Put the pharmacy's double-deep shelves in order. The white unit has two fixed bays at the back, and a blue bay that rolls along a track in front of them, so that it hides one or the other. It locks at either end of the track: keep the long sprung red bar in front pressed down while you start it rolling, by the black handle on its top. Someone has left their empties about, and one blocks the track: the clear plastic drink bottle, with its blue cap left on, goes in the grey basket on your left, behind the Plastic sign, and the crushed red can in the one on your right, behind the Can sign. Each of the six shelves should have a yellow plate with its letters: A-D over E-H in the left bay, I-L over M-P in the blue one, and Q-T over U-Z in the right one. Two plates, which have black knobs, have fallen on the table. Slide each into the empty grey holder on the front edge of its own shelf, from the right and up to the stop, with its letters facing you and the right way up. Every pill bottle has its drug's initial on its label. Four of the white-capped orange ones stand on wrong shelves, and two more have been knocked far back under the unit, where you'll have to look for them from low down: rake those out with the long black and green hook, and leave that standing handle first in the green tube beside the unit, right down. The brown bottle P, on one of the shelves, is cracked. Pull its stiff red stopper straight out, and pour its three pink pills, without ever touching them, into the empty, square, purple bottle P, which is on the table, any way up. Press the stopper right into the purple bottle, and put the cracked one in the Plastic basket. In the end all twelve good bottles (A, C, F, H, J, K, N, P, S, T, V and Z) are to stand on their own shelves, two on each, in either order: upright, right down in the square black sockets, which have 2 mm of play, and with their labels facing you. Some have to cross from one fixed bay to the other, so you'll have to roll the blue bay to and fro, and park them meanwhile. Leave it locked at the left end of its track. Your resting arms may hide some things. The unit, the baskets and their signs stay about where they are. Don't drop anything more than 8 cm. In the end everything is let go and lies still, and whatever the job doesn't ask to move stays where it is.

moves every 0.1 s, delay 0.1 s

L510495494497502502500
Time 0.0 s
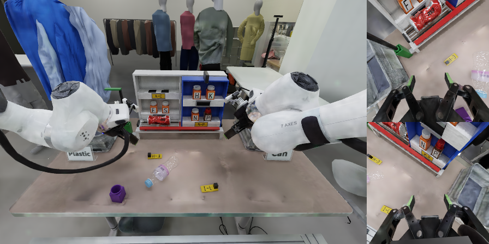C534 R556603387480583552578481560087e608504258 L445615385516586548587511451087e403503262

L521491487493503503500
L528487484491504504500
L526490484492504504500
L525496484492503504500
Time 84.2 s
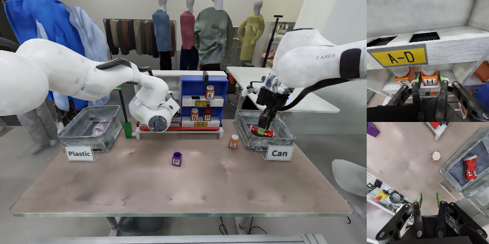C534 R584595378500600500569500573047e626506268 L479612455497533594600500503055e415528320

L501493472
L500494463
L498494464
L498497466
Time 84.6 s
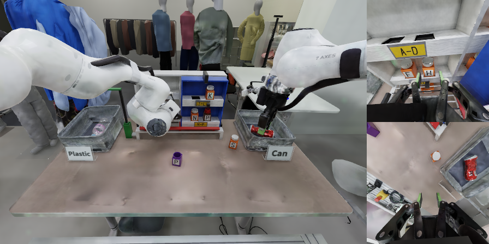C534 R584595378500600500569500573047e626506268 L480609444498533594600500502055e415522314

L499497465
L500496465
L499497465
L498497465
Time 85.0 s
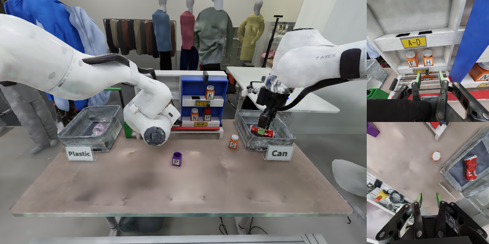C534 R584595378500600500569500573047e626506268 L481608430498533594600500502055e415516304

L499497465
L507496467
L513497470501499501500
L522498480502499501500
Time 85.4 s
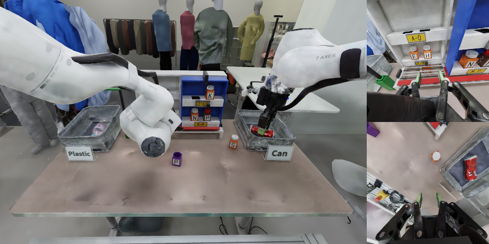C534 R584595378500600500569500573047e626506268 L483607416498533594600499502055e417511296

L527499488
L532499497502500500500
L532499501
L532500501502499501500
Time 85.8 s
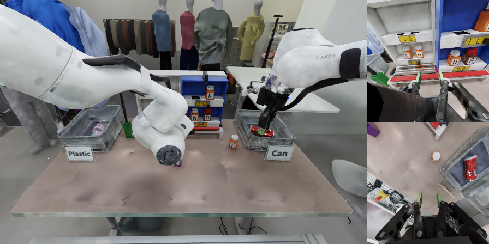C534 R584595378500600500569500573047e626506268 L495606412498530595600499502055e420513297

L533499500502499501500
L534499499
L533499499502500500500
L532498501
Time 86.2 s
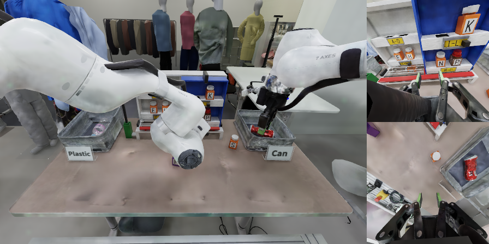C534 R584595378500600500569500573047e626506268 L509605411498527596600499503055e425518303

L533499500502500501500
L533499501502499501500
L532499501
L519500501
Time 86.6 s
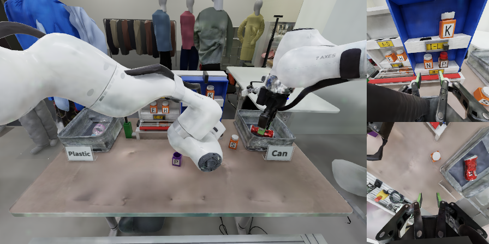C534 R584595378500600500569500573047e626506268 L523605411498524597600500503055e431523308

L515500502501500501500e512508502
L516500503e512508502
L522501501502500500500
L513501502
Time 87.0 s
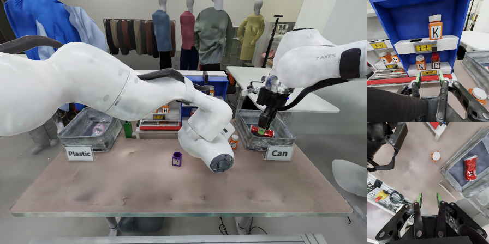C534 R584595378500600500569500573047e626506268 L532605412498522597600500502055e436527310

L506503506
L505502507
L506505507
L506504506
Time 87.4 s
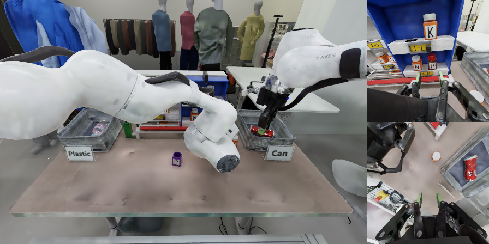C534 R584595378500600500569500573047e626506268 L535606414497522598600500503055e439531312

L505502505501500501500
L505502505
L505504505
L504502505
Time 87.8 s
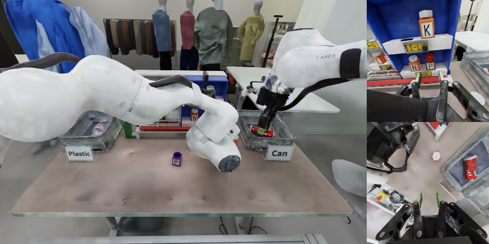C534 R584595378500600500569500573047e626506268 L537607416497521598600500503055e441533314

L501500503
hold
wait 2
L500503513
L499506527
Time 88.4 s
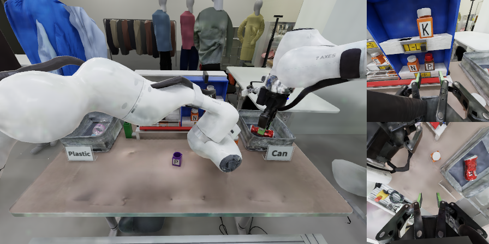C534 R584595378500600500569500573047e626506268 L537608417497521598600500503055e442535315

L500509535
L500508532
L502503525
L502502524
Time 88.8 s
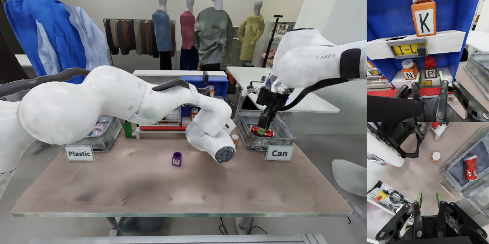C534 R584595378500600500569500573047e626506268 L536611430497521598600500503055e442541320

L501503518
L501502513
L501500505501500500460
L501499503501500500460
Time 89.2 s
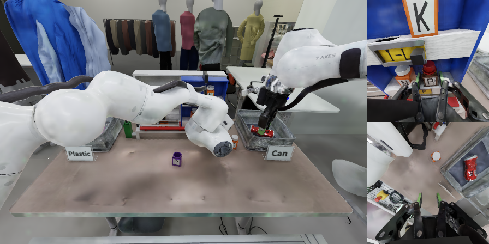C534 R584595378500600500569500573047e626506268 L537612436497521598600500503054e443545322

L500501501500500500460
L500500501500500499460
L500500501500500499461
L500500501500500500461
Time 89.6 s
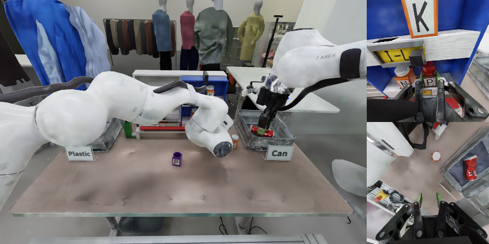C534 R584595378500600500569500573047e626506268 L537612437497520598600500503039e443546322

L500492500500500500462
L500484499
L500485485
L499494472
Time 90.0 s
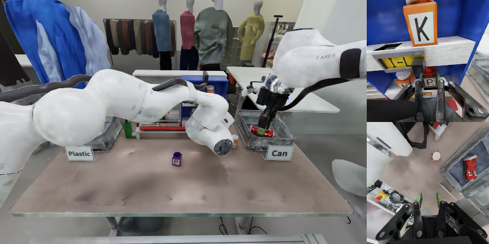C534 R584595378500600500569500573047e626506268 L537608436497520598600500503039e443544321

L499500463
L498498464
L495498466
L491500466e498479481
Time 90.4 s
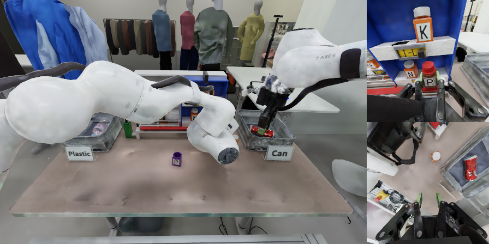C534 R584595378500600500569500573047e626505268 L538607422497520598600500503039e442537316

R486500499 L484502468e495477480
R472500499 L479502470
R463500500 L473504476
R465501500 L470505480
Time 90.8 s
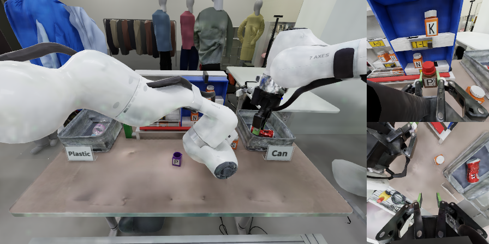C534 R576595378500600500569500573047e624505269 L532608410497520598600500503039e439528309

R467500500 L470505480
R466499499 L470505479
R466500500 L470505479
R466500500 L470505480
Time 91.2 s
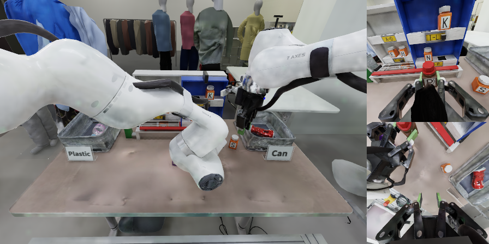C534 R562595377500600500569500573047e617504273 L520611402497520598600500503039e434521303

R467500500 L470505480
R467499499 L471505480
R466499499 L470505480
R466499499 L471505480
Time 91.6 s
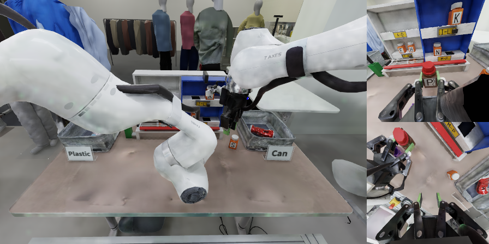C534 R548595377500600500569500573047e610504277 L508613394497520598600500503039e430516297

R466500500 L470505480
R467500500 L470505480
R467499500 L470505480
R467499499 L471505480
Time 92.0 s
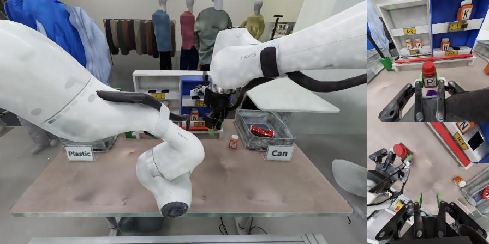C534 R533595377500600500569500573047e601505280 L496616386497520598600500503039e426511289

R466499499 L471505480
R466500499 L471504481
R466499499 L483502489
R467499499 L495499496
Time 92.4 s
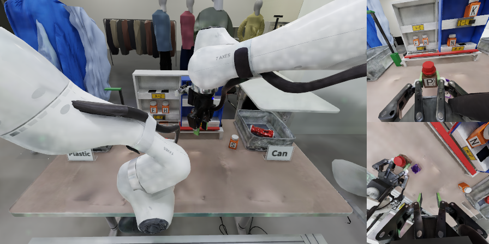C534 R519595376500600500569500573047e592507283 L485618378497520598600500503039e423508283

R467500499
R467501500
R467501500 L498501500
R467501499
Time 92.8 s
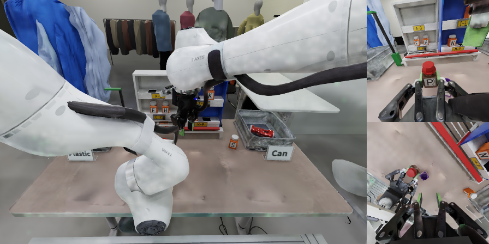C534 R505596376500600500569500573047e584510286 L485617378497520598600500503039e423508281

R481500499
R484501500
R483501500
R479503500
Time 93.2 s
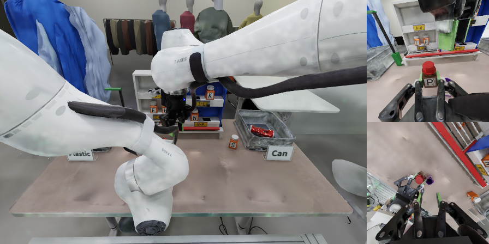C534 R496597375500600500569500573047e577512289 L485618378497520598600500503039e423508281

R487503500
R492500500
R492498499
R490501499
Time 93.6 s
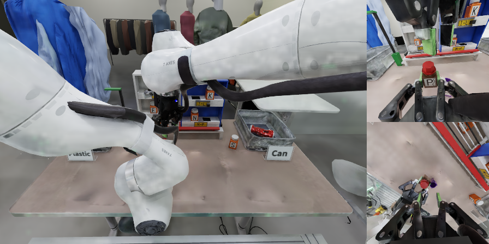C534 R490598375500600500569500573047e573515290 L485618378497520598600500503039e423508281

R491502500
R493501500
R493499500
R493500500
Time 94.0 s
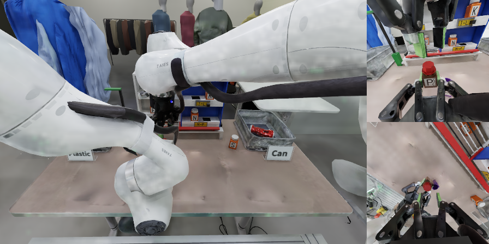C534 R486599375500600500569500573047e571516291 L485618378497520598600500503039e423508281

R494501500
R497500499
hold
hold
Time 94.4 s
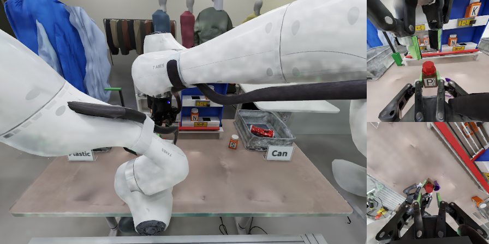C534 R484599375500600500569500573047e569517292 L485618378497520598600500503039e423508281

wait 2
R500510500
R500521500
R499526502
R498522502
R499512501
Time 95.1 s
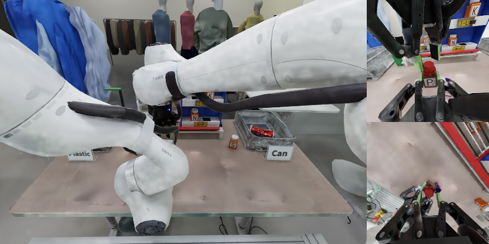C534 R484607375501600500569500572047e568518292 L485618378497520598600500503039e423508281

R500508501
R500504501500499500460
R499503501500499500460
R499502501500500500460
